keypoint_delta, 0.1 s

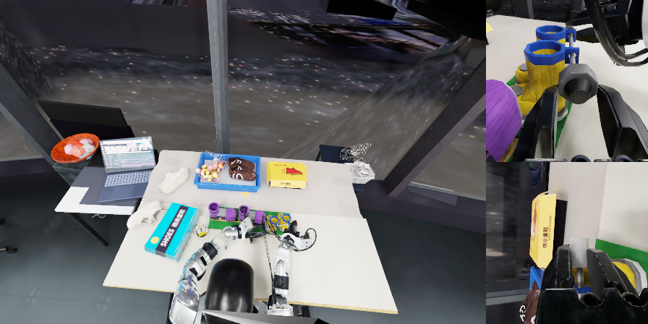R 275 924 460, 45 32 84, 7 92 -39, 14. L 132 930 434, 97 11 20, 21 -1 -98, 29. Camera 1019, 3 74 67, 100 -3 0

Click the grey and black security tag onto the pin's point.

R494500499501513494499486505 L499499502495500529507499472
